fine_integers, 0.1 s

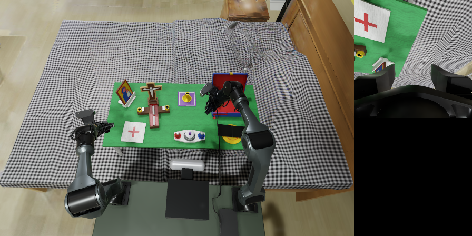R 426 -130 438, 17 28 -94, -82 57 2, 28. L 263 397 459, 49 18 -85, -34 94 0, 61. Camera -138 21 1347, 47 1 -88, 5 -100 2
42648,-12963,43758,-13142,25206,2540,2819,26329,39737,45916,-4515,25554,1325,6103

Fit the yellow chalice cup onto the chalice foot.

46564,-15609,44337,-10242,26199,1921,2722,26342,39729,45932,-4518,25552,1322,6168
